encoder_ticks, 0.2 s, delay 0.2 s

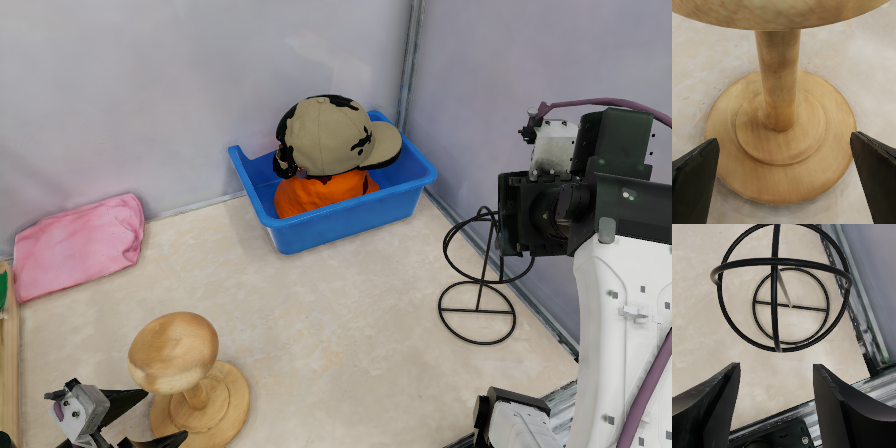R joints -41 47 70 -66 -14 -14, 173 -414 288, 69 -28 -67, -37 -93 1, 50. L joints -14 86 5 69 49 7, 242 117 91, 44 -89 -13, -89 -45 3, 90. Camera -114 -7 736, 65 -30 -70, -42 -91 -1
1581,2586,2843,1298,1891,1890,50,1886,3029,2110,2836,2611,2126,90

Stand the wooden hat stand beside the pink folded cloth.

1581,2586,2843,1298,1891,1890,50,1883,3032,2122,2838,2617,2126,90
